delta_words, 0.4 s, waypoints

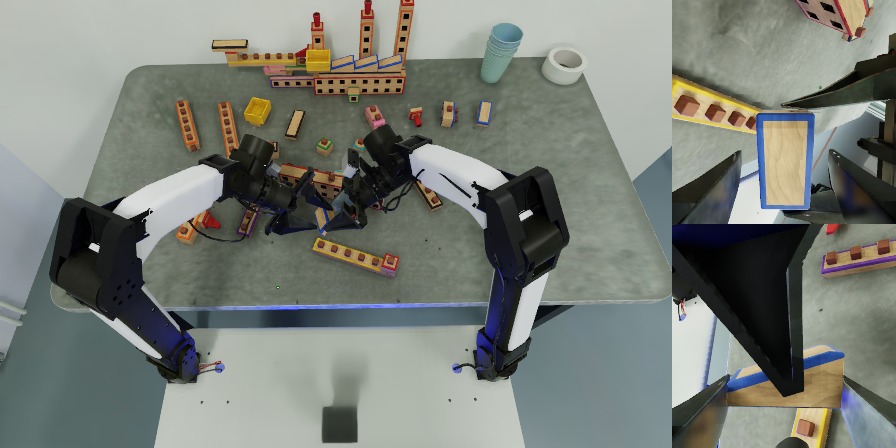R -23 708 399, -78 56 -28, 2 47 88, 63. L -42 704 400, 78 62 -6, 59 -71 37, 54. Camera 823, -1 88 48, 100 1 0

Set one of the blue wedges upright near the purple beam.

R right 0 close 41 L right 4 down 3 away 1 tipaway 0 close 40
